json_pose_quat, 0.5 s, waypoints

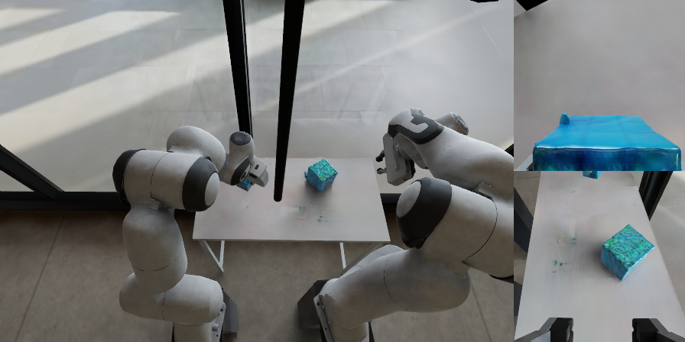R 408 -423 263, 9 46 -88, 98 -19 0, 38. L 474 66 99, 0 1 -100, -52 -85 -1, 56. Camera -102 21 1132, 51 0 -86, -5 -100 -3
{"right": {"position": [0.408, -0.423, 0.263], "rotation": [0.156, -0.748, -0.617, -0.187], "gripper": 0.038}, "left": {"position": [0.474, 0.066, 0.099], "rotation": [0.004, -0.963, 0.270, 0.000], "gripper": 0.056}}

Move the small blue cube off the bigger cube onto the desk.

{"right": {"rotation": [0.156, -0.748, -0.618, -0.186], "gripper": 0.040}, "left": {"position": [0.454, 0.119, 0.042], "rotation": [-0.001, -0.970, 0.242, -0.001], "gripper": 0.052}}
